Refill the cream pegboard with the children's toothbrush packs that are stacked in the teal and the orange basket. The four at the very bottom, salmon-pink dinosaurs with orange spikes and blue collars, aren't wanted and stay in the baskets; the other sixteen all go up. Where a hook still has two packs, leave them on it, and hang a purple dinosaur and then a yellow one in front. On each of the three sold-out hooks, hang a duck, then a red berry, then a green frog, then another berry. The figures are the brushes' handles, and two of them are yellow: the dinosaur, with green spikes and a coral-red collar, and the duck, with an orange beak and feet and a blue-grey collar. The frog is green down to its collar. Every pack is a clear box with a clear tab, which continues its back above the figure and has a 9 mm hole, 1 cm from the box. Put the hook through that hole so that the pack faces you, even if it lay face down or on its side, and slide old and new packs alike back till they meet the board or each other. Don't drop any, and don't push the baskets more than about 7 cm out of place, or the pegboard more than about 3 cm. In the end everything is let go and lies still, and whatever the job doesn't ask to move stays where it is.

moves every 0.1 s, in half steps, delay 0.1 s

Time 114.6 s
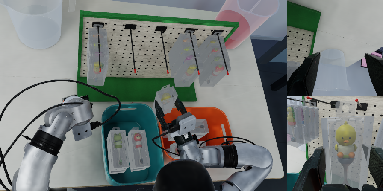C563 R554676332457488589590491542049e620673291 L490694327479589541410499457060e478659269

R499480540507524517490
R505486531506516504490
R503484514506508502490
R502486502506502500490
R498488500
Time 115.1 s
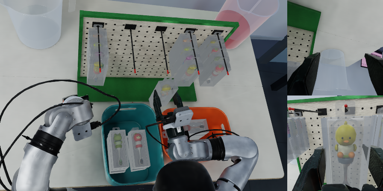C563 R554674338470484594595500530049e613677297 L490694327479589541410499457060e478659269

R496488500
R498488500
R496488498
R496492498
R498496498
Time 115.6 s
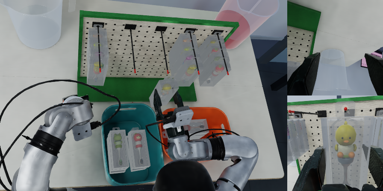C563 R554673338471482594595500530049e613676297 L490694327479589541410499457060e478659269

hold
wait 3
R500502506
R499502512
R498502520
R498502524
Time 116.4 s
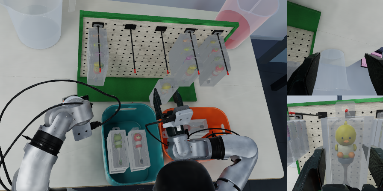C563 R554673339470481594595499530049e612676298 L490694327479589541410499457060e478659269

R500504526
R500504526
R499504532
R497504538
R495504556494510501490
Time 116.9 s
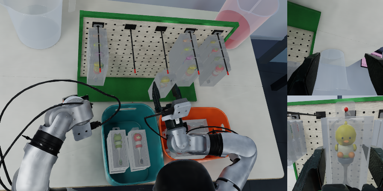C563 R553673344470481593595499531049e611677298 L490694327479589541410499457060e478659269

R496504570492520501490
R496500578490526501490e450510526
R495500580490526499490
R497498560494518500490
R501500542496510500490
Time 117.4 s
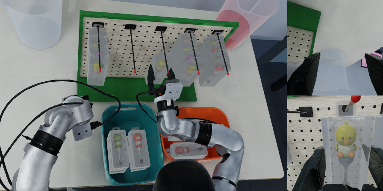C563 R551674357482485597598500518049e603678302 L490694327479589541410499457060e478659269

R502494518
R503494508
R502494502
R500494502
R502492502
R500492502
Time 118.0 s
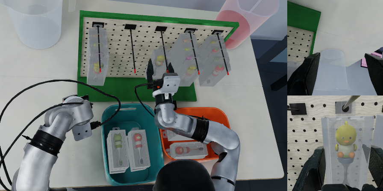C563 R551675362486487598599500514049e601679303 L490694327479589541410499457060e478659269

R500494500
hold
hold
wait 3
R502500500500500500519
R500500500500500500519
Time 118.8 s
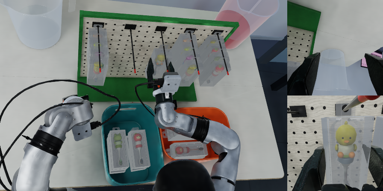C563 R551674362486487598599501514050e601678303 L490694327479589541410499457060e478659269

R500500500500500500517
hold
hold
hold
hold
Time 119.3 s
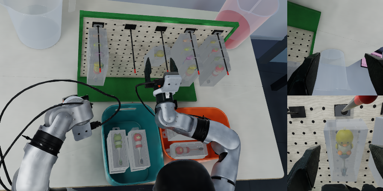C563 R551673362486487598599501514067e601678303 L490694327479589541410499457060e478659269

R505504468496498500500
R509506437490498499500
R511516419481492486500
R509528418472488474500
R512536433474476454500
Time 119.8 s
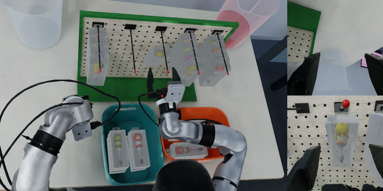C563 R553674353484494599599498516067e606676301 L490694327479589541410499457060e478659269

R509544445479464442500
R518550455481458434500
R518558457480454432500
R527560462477456436500e551478442
R533562467475458440500e543486447
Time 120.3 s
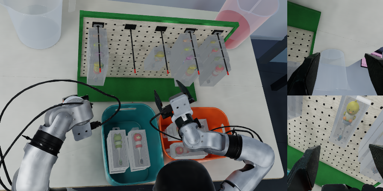C563 R558680342461518590582462543067e618666291 L490694327479589541410499457060e478659269

R537552471474462446500
R540544475476464448500
R544540480476468452500
R551540484476472456500
R553538486475474458492
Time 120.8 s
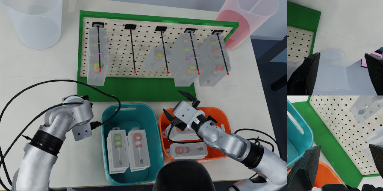C563 R565689335449550570546447571067e625663281 L490694327479589541410499457060e478659269

R555538489475476458492
R557538487471476457495
R559538485469476457500
R566538483466476455500
R568538484464474455500
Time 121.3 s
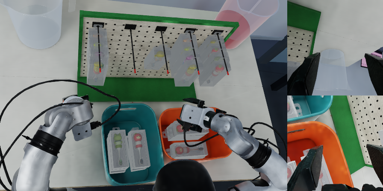C563 R575695331455576546513454588060e626662279 L490694327479589541410499457060e478659269

R574540482458472450500
R576544478454472448500
R555532487469482463500
R533518495483494483500
R514508497494500496500
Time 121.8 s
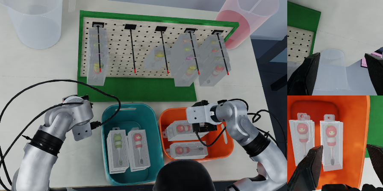C563 R587701327475595517484479596060e623661282 L490694327479589541410499457060e478659269

R506506499
R506506500
R504506500
R504506500
R504504500
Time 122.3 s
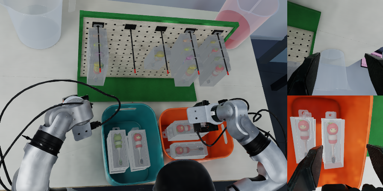C563 R588701327476596516484480597060e623661282 L490694327479589541410499457060e478659269

R502504500
hold
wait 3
R500534500490502497500
R502566500480504496500
R502588500478504496500
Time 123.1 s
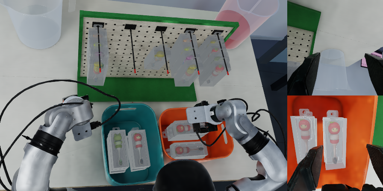C563 R588706326478597511484485598060e623662283 L490694327479589541410499457060e478659269

R502590502482502499500
R500580502490500499500
R498566502
R498546502
R496532502
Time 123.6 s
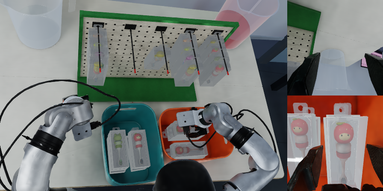C563 R589724326480598501485496599060e621668288 L490694327479589541410499457060e478659269

R498514502502500502460
R498504500502500502460
R498498500502502502460
R498498498500502502460
R498500498500500502460
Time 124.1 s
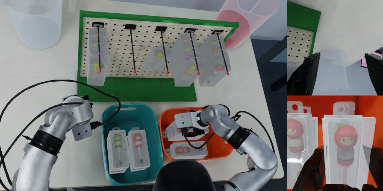C563 R589727327480598503485494599049e621669289 L490694327479589541410499457060e478659269

hold
hold
hold
hold
R498450498504500500490
R498402500508500501490
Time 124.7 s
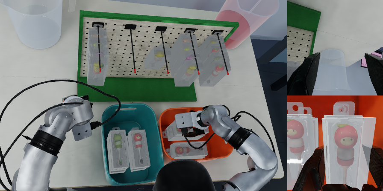C563 R588726327479598503485494599049e621668288 L490694327479589541410499457060e478659269

R498368502512502503490
R494368501514500505490
R480384504530502523490
R463400511545502538490
R449418512554506551490
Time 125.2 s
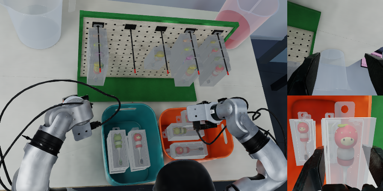C563 R587701328472594518488478597049e624661282 L490694327479589541410499457060e478659269

R439422515560506555490
R439434513555512559490
R439444511547514562490
R441454509539518563490
R445458509535522565490
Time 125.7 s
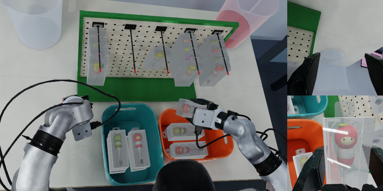C563 R576687331443561555515442580049e629663270 L490694327479589541410499457060e478659269

R449464506527524564490
R453468506523526566490
R457470504517526566490
R459472505512526567490
R462472503508526567490
